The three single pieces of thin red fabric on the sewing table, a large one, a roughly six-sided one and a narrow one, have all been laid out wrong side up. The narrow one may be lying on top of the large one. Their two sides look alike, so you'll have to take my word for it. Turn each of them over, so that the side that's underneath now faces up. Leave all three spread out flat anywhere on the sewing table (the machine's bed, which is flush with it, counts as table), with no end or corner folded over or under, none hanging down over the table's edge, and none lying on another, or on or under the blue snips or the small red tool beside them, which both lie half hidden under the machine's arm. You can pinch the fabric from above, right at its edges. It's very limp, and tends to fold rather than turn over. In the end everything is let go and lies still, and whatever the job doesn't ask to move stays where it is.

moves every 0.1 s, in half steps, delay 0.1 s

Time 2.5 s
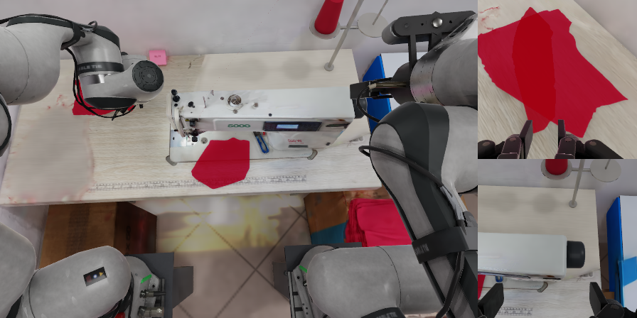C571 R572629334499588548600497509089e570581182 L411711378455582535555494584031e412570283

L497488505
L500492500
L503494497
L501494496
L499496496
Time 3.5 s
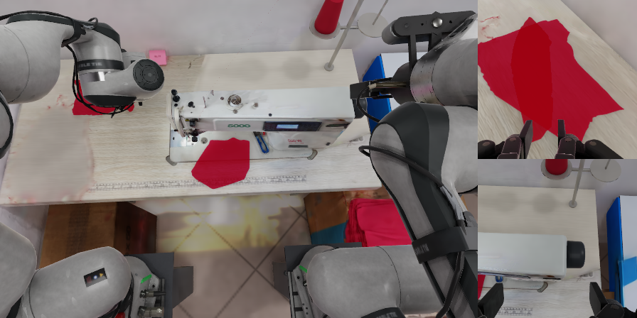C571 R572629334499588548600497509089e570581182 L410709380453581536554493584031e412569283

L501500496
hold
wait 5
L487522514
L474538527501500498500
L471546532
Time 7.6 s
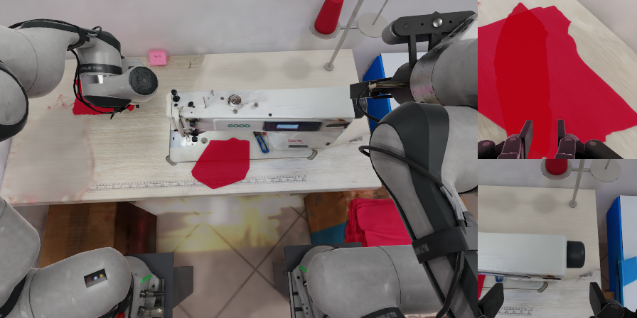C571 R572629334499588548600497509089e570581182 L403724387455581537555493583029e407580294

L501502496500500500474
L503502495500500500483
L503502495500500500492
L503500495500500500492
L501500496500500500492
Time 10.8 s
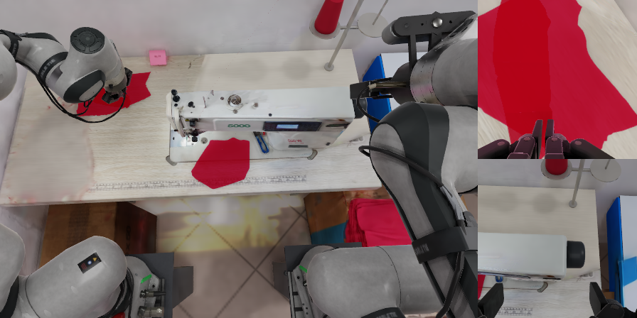C571 R572629334499588548600497509089e570581182 L402718386483596522551490586009e396578287

L492480508
L485482506
L485486504
L488492503
L496498499
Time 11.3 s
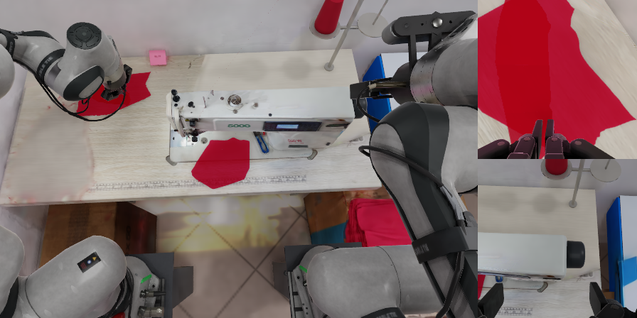C571 R572629334499588548600497509089e570581182 L402715387484596522552489585009e396577286

hold
L502502500
hold
hold
hold
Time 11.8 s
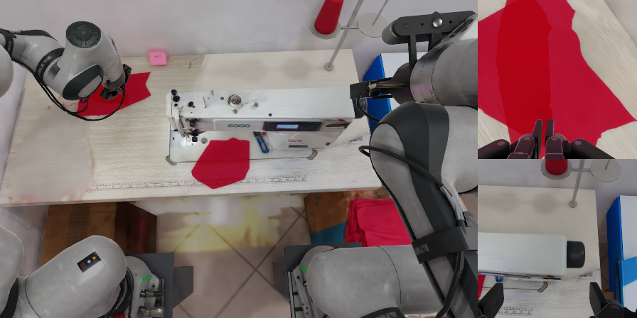C571 R572629334499588548600497509089e570581182 L402715387484596522552490585009e396577285

hold
L492456508489502497492
L481410513477504491492
L476366519470506489492
L470340518472506487492
L480332511477502483492
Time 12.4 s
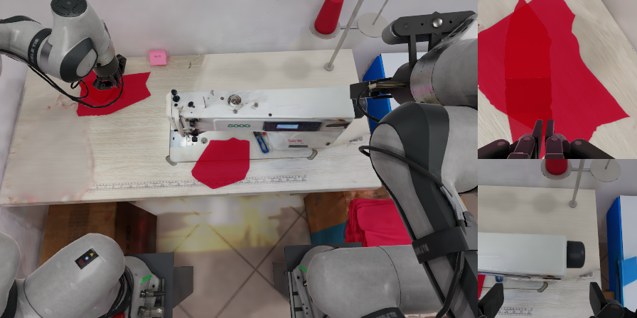C571 R572629334499588548600497509089e570581182 L401703388489599510552498585009e396574282

L493334504483498482492
L517350502489496480492
L533366500491492480492
L569396503496488483492
L595420509498482486492
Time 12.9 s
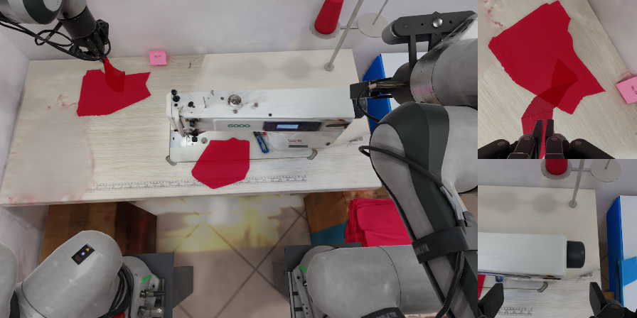C571 R572629334499588548600497509089e570581182 L404674388501600499550500587009e400568276

L623446514501480487492
L640460516501474489492
L651472517501474489492
L651478517500474492492
L651484519500474492492
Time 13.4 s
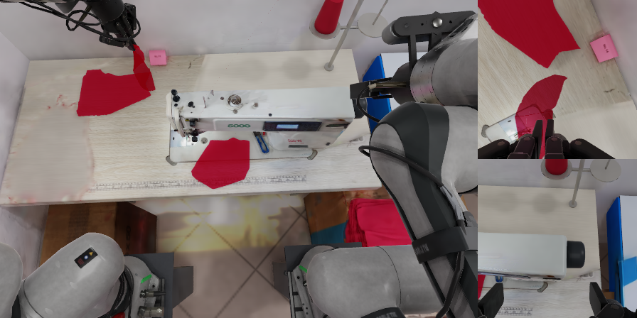C571 R572629334499588548600497509089e570581182 L428664390511599499542497591009e406566275

L652490523500474492492
L653496527500476492492
L654504530499476490492
L656510536499476490492
L657514540499476488492
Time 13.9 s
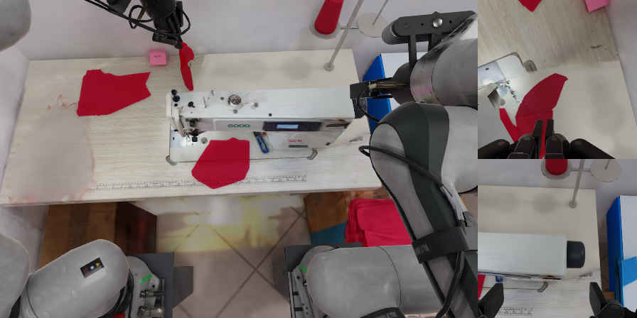C571 R572629334499588548600497509089e570581182 L464661389516599498530497595009e415567280

L660514545501476487492
L661516547501476487492
L661516549501474487492
L663516549501474487492
L664516551501474487492
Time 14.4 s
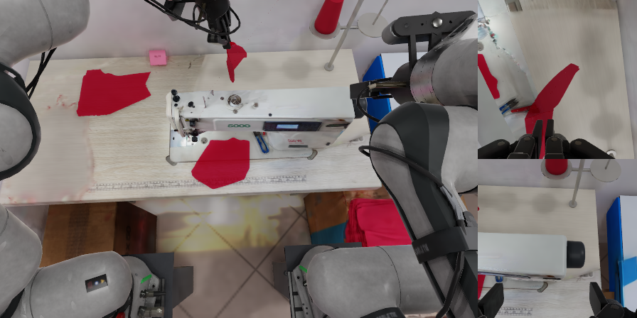C571 R572629334499588548600497509089e570581182 L497661390523597497520498598009e423573288

L662518553501476489492
L654520553501478489492
L646522553502480491492
L627524552502482491492
L610526552502484493492
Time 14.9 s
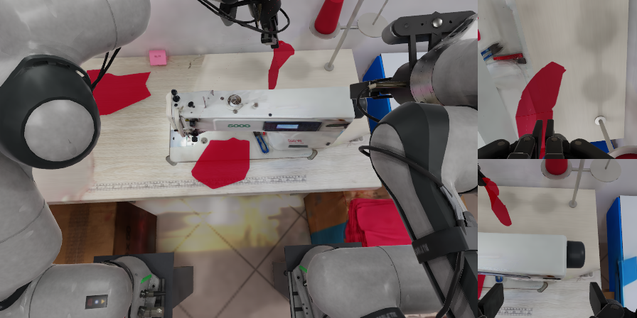C571 R572629334499588548600497509089e570581182 L526661390531595497512499599009e435581296

L586526552503486497492
L567526551504488499492
L541526547505490503492
L521524542503490505492
L500524539504492507492
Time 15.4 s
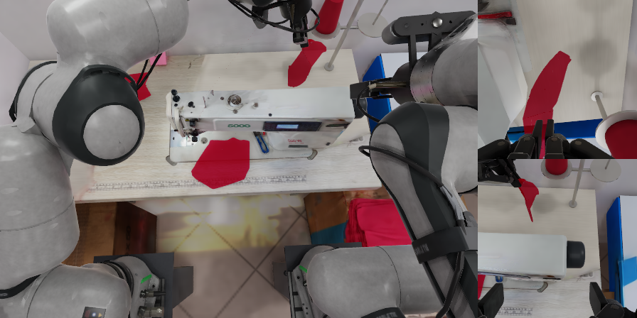C571 R572629334499588548600497509089e570581182 L547661392537593497508500600009e446591301

L487522538504492509492
L480524536504492509492
L480524534504492509492
L481526532504492509492
L481526530506492509492
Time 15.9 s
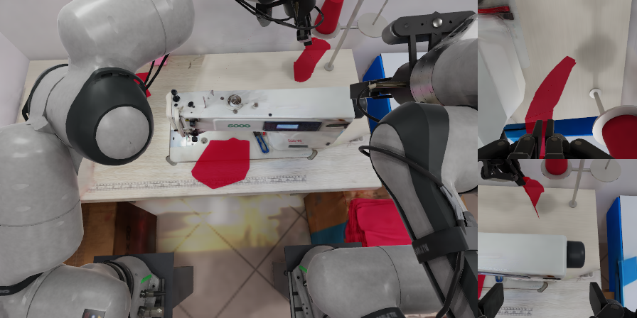C571 R572629334499588548600497509089e570581182 L549661394537593497507500600009e448593302

L486524524504494507492
L492516517503496503492
L499506511
L501500504
L502496501
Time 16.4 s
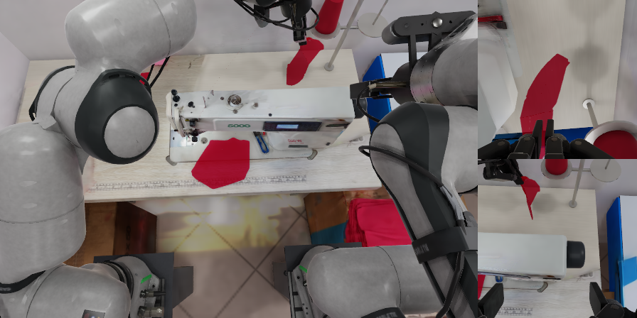C571 R572629334499588548600497509089e570581182 L546665397533594500504499600009e449595303

hold
hold
hold
hold
hold
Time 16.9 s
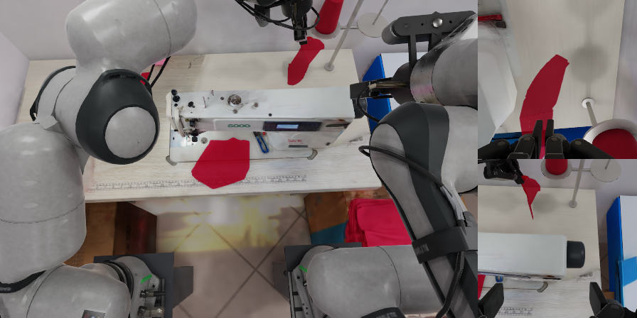C571 R572629334499588548600497509089e570581182 L547664397534594500504498600009e449595303

hold
hold
hold
L497500497
L497502497
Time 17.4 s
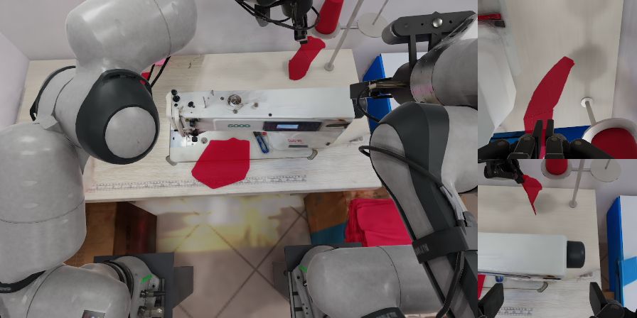C571 R572629334499588548600497509089e570581182 L547664398534594501504498600009e449595303

L497502497
L497502497
L497500497
L497500497
L496498499
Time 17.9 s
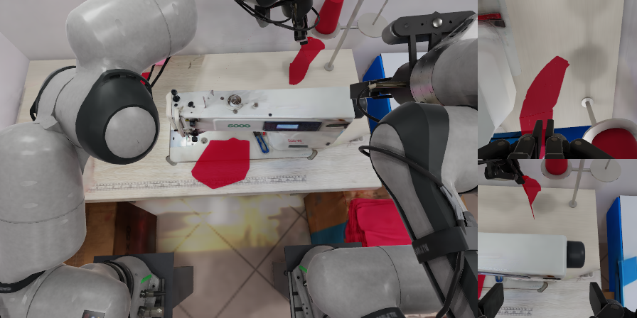C571 R572629334499588548600497509089e570581182 L547664397534594500504498600009e449595303

L496498499
L496498499
L498498499
hold
hold
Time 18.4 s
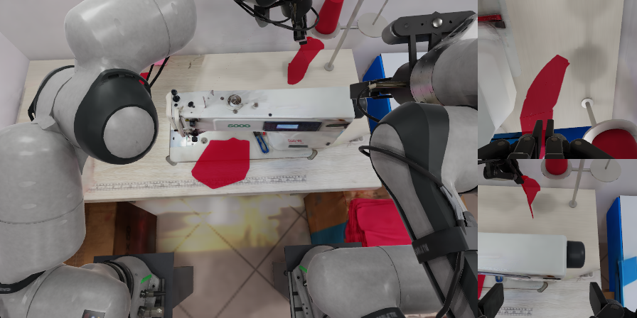C571 R572629334499588548600497509089e570581182 L546664397534594501504498600009e449595303

hold
hold
hold
hold
hold
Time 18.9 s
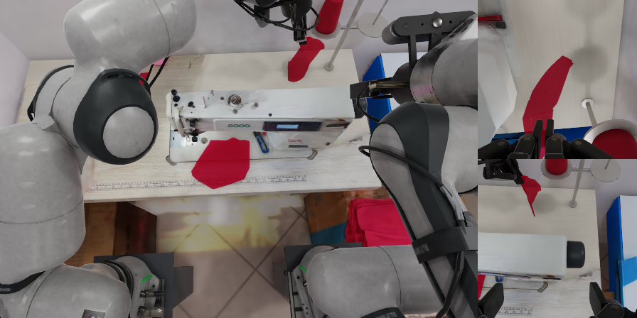C571 R572629334499588548600497509089e570581182 L546664397533594501504498600009e449595302

hold
hold
hold
hold
hold
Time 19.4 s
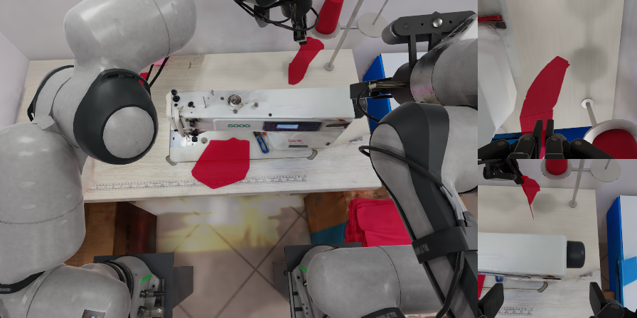C571 R572629334499588548600497509089e570581182 L546664397533594501504498600009e449595302

hold
hold
hold
hold
hold
